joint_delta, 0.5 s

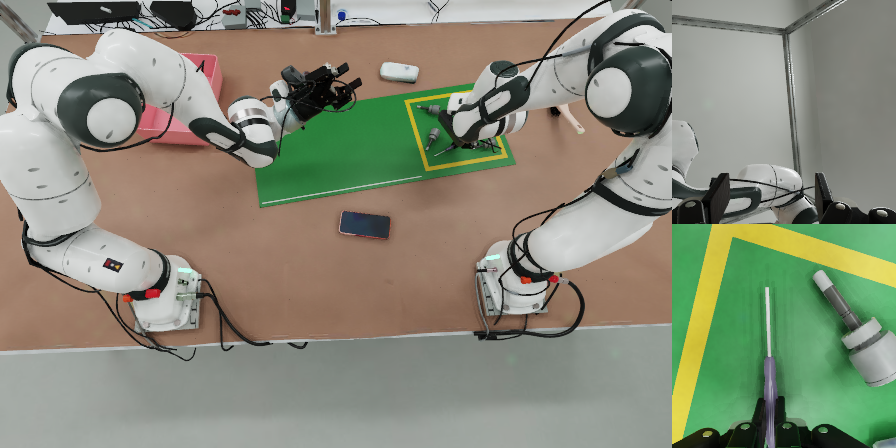R joints 20 15 -6 -148 4 163 -106, 427 -430 19, 0 0 -100, 90 44 0, 10. L joints -25 29 -17 -125 -140 84 78, 424 -47 365, 14 -83 54, -9 54 84, 64. Camera -174 26 1018, 31 -2 -95, -4 -100 1

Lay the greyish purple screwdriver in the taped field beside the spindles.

R500499500499500500500524 L500500500500500500500499
